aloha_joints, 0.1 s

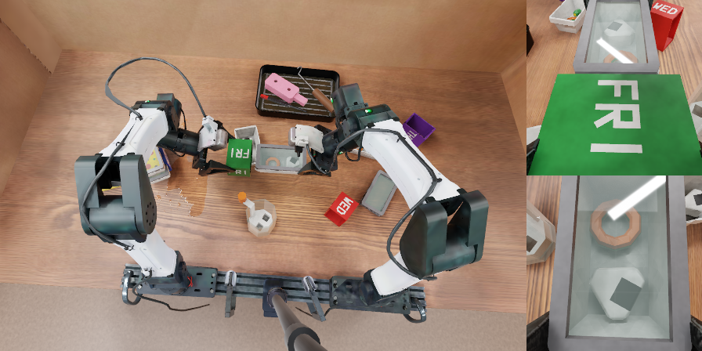R joints 19 99 78 -57 -33 -69, 308 -56 157, 0 57 -82, 100 0 0, 70. L joints 4 104 71 -66 61 100, 307 129 159, 0 -88 -47, -100 0 1, 81. Camera -19 39 858, 37 1 -93, 6 -100 1
[0.077, 1.809, 1.239, -1.152, 1.068, 1.741, 0.85, 0.329, 1.734, 1.364, -0.996, -0.574, -1.208, 0.74]

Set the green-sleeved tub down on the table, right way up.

[0.045, 1.786, 1.214, -1.086, 1.071, 1.683, 0.42, 0.329, 1.734, 1.364, -0.996, -0.574, -1.208, 0.31]
